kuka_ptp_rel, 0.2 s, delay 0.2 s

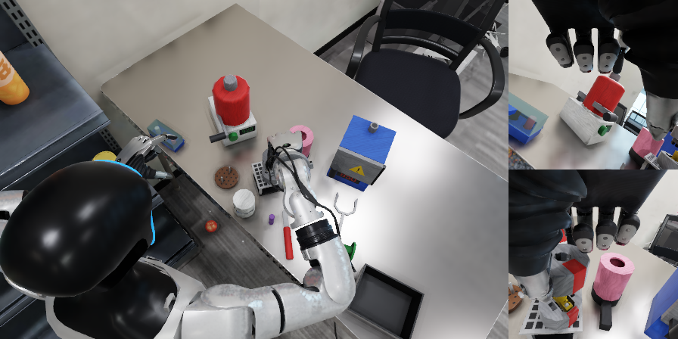R joints -49 -54 24 -12 -35 10 46, 350 -134 136, -7 25 -96, -97 -23 1, 51, tips 6 -71 140, 7 -140 137, 15 -88 86, 26 -92 78, 38 -100 70. L joints -19 87 -39 -40 -12 16 48, 287 99 137, 33 -79 -52, 91 12 39, 71, tips -4 61 132, -4 156 130, 11 95 81, 26 99 78, 41 102 69. Camera 1 -184 781, 43 13 -89, 28 -96 0

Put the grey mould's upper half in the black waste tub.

R: PTP_REL {A1 -0.03, A2 -0.06, A3 0.04, A4 0.08, A5 0.08, A6 -0.05, A7 -0.09}
R: GRIP(35.5)
L: GRIP(73.5)
